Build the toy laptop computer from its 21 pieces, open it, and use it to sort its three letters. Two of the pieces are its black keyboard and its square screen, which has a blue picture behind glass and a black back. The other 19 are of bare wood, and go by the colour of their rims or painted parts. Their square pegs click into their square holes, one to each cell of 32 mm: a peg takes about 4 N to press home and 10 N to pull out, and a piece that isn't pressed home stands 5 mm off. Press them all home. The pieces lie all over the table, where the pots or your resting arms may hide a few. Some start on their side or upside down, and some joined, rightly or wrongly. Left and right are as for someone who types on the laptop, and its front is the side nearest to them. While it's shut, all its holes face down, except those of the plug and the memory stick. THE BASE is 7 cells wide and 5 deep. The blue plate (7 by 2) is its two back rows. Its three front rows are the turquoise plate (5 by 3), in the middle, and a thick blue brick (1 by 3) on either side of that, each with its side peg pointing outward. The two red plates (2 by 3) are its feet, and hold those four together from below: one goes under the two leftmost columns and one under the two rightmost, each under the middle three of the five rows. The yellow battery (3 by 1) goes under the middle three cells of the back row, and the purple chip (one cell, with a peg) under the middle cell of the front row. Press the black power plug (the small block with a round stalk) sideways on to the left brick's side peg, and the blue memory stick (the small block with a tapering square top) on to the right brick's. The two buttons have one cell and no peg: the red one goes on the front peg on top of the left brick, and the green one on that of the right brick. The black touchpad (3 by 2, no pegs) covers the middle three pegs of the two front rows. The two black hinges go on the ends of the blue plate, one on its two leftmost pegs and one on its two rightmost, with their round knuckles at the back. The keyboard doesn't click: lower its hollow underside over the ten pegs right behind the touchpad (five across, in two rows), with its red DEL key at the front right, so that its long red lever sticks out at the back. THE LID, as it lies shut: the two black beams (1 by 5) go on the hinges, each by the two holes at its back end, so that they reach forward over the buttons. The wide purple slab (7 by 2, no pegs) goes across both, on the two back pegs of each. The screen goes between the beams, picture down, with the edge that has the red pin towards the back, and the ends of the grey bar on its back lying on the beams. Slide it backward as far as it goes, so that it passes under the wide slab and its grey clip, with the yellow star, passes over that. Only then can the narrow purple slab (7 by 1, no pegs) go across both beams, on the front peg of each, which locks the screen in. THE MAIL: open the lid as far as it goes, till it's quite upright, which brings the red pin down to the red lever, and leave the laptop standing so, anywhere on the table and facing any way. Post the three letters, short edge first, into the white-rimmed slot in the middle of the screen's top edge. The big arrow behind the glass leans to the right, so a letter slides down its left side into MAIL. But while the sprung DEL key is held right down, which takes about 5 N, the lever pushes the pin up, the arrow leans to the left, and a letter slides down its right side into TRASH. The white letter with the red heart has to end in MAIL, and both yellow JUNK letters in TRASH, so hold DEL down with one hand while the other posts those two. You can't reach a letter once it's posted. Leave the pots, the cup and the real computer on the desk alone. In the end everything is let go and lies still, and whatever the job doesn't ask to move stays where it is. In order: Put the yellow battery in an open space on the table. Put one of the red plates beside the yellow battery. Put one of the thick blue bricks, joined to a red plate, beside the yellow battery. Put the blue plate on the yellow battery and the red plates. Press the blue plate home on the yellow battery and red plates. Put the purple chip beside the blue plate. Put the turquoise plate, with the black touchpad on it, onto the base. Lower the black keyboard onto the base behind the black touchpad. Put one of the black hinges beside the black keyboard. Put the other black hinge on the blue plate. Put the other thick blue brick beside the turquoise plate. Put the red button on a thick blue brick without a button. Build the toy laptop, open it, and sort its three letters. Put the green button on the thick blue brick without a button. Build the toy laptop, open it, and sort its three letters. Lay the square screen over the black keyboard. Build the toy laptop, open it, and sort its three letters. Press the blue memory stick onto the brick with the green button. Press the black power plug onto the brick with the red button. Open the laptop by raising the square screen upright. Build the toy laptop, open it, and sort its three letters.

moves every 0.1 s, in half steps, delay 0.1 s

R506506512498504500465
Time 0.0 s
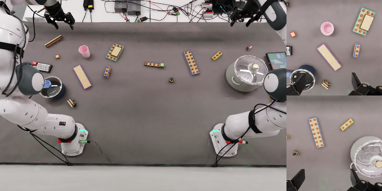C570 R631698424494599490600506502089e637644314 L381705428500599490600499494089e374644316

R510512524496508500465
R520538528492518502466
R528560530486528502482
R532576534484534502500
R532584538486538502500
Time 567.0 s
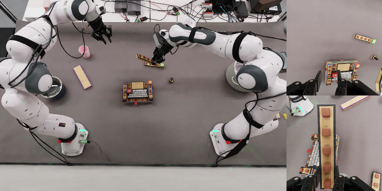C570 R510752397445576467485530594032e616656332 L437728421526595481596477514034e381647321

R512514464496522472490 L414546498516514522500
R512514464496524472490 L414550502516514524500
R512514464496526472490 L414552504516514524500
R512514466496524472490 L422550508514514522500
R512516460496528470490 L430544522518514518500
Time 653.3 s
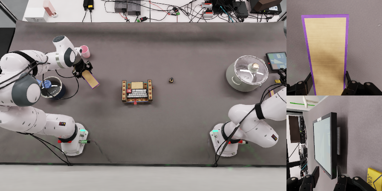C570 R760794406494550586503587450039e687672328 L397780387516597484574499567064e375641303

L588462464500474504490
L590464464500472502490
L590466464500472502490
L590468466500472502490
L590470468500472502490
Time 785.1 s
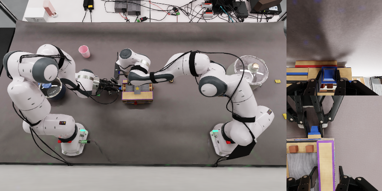C570 R471786380500600500500500600046e581688338 L456800371587549500500502600031e381655336

R554420466504492492519
R576424452504490488518
R606434450502492486506
R626444456502496486500
R640450462502500486500
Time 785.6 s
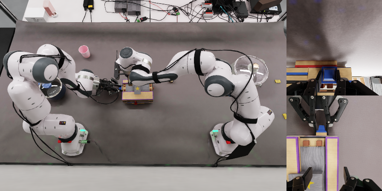C570 R476775376501600503497497600065e586679336 L456800371587549500500501600031e381655337

R624460470502502490500
R622464478504506496500
R620466484506508500500
R628466490508510504500
R616470490506510502500
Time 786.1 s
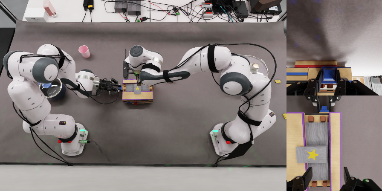C570 R491769376500600504500496600065e598665332 L456800371587549500499502600031e381655337

R622470490508510504500
R624472490508512504500
R630472492508512506500
R616478492508508504500
R620480496510508504500
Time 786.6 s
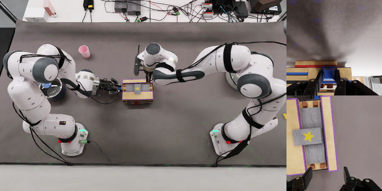C570 R506764378493600507510494599065e611654325 L456800371587549500499502600031e381655337

R622480498510508506500
R624480500510508508500
R632480508510510510500
R638482510512512512500
R622488506510510508500
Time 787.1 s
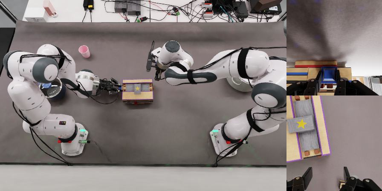C570 R521760382482598509518494598065e619646312 L456800371587549500499502600031e381655337

R624504498508510508500
R622518490502510510500
R608524488502506508500
R610538486498506508500
R606548482496508510500
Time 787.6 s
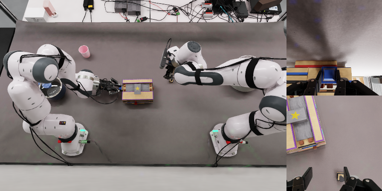C570 R535761384472595510526497597065e623642301 L456800371587549500499502600031e381655337

R598552478494506510500
R590564478492506514500
R578574474492506516500
R562570476492504514500
R544582484496502514500
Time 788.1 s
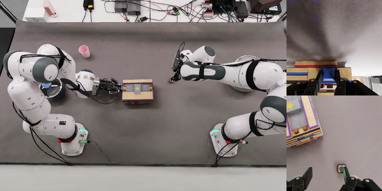C570 R549772383460591507532507594065e624642301 L456800371587549500499502600031e381655337

R526588492496500516500
R516584496498500514500
R514580504500498510500
R508564512504498506500
R502548516506498506500
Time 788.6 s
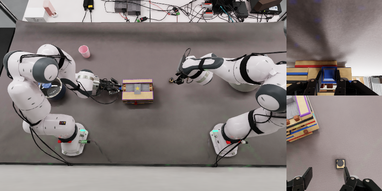C570 R553785384452588508534510593065e623645311 L456800371587549500499502600031e381655337

R500536516508498504500
R498524510506498504500
R502518508506496502500
R504512504508496500500
R508510504510496498500
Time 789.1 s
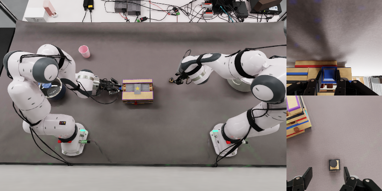C570 R554791388451586512536507593065e622648319 L456800371587549500499502600031e381655337

R510510504510494498500
R508510502508494498500
R508508500506494498500
R508506498506496498500
R504502496504496498500
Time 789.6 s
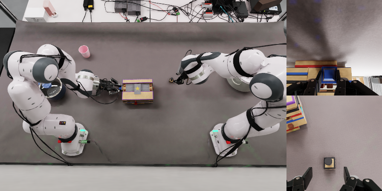C570 R556792389453587516536502593065e622649321 L456800371587549500499502600031e381655337

R502500494504496498500
R500500494
R500500492
R498500492
R498500492
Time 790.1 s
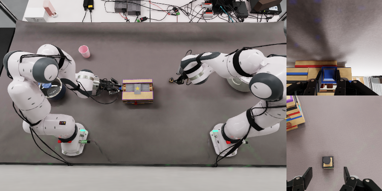C570 R556792390454587517536500593065e622649322 L456800371587549500499502600031e381655337

R498500492
R498500492
R500500492
R500500492
R502500494
R504500496
R504500496
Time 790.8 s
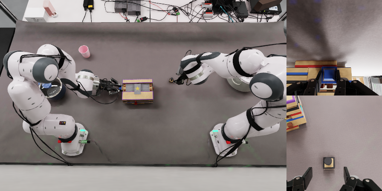C570 R555792389454587517535500594065e622649323 L456800371587549500499502600031e381655337

R494514496498498502500
R482528498494498504500
R478538500496498504500
R478542506
R482542508
R482540510
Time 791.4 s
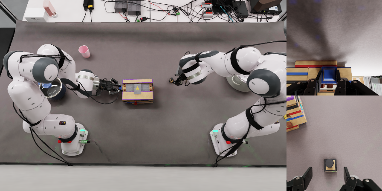C570 R553797389452586515534502594065e621652328 L456800371587549500499502600031e381655337

R484536510500496500500
R484530508
R488522506
R490518504
R492516504504498500500
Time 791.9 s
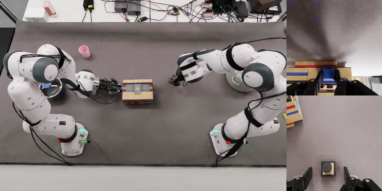C570 R551803390452586514533503594065e620657335 L456800371587549500499502600031e381655337

R492514502
R494514502
R496514502502498496500
R500512500
R500510498
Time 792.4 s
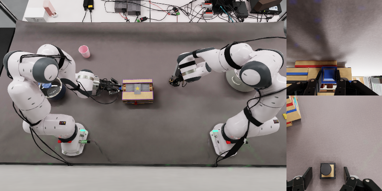C570 R550805391452586515533502594065e619659337 L456800371587549500499502600031e381655337

R500506498
hold
hold
hold
hold
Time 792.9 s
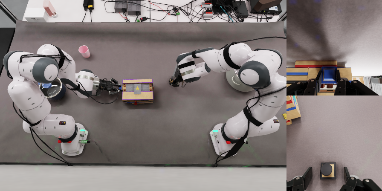C570 R550806390452587515533502594065e619660338 L456800371587549500499502600031e381655337

hold
hold
hold
R502496500
R502496500
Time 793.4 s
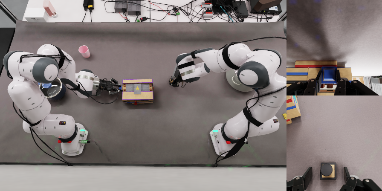C570 R550806390453587515532501595065e618660337 L456800371587549500499502600031e381655337

R502496500502500500460
R502496500502500500460
R502496500502498500460
R500496500500500500460
R500496500500500500467
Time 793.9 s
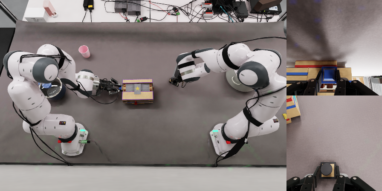C570 R550807390453587516532500595032e618660337 L456800371587549500499502600031e381655337

R500496500500500500470
R500496500500500500470
R500496500500500500470
R500496500
R500496500
R500496498
R500496498
R500496498
R500496498
R508484494502498498490
R514470488
R514454492504498498490
R512440492
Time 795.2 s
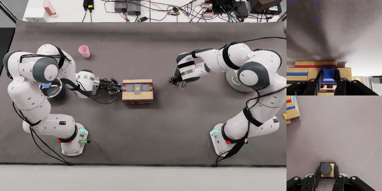C570 R550804391453587517532499595032e618658336 L456800371587549500499502600031e381655337

R502440492
R496446492498500500490
R496464486496500502490
R498482484494500502490
R504496482494498502490
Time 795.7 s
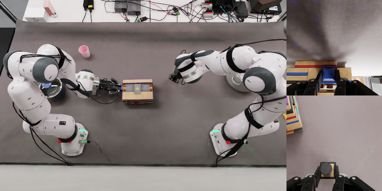C570 R548795393454587519533497594032e619654330 L456800371587549500499502600031e381655337

R506502484492498502490
R506502484494498502490
R506502484494498504490
R506502484494498504490
R506502484494498504490
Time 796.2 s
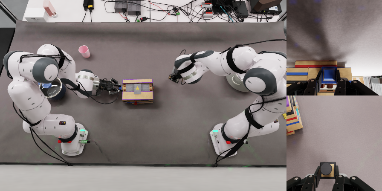C570 R548796392454587518533498594032e619654329 L456800371587549500499502600031e381655337

R504500486494498504490
R504500486494498504490
R504500486494498504490
R506500486496498504490
R506500486496498504490
R506500488
R504498490
R502496490
R502496490
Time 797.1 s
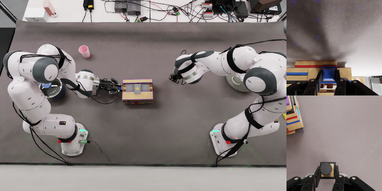C570 R548796392454587517533499594032e619653329 L456800371587549500499502600031e381655337

R502496490
R502496490
R502496490
R502496492
R504498494
R502498496
hold
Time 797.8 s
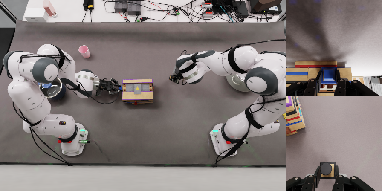C570 R549796391453587516533500594032e620653329 L456800371587549500499502600031e381655337

hold
hold
hold
R486480514496508504490
R472462528492518510490
R460458534482530514490
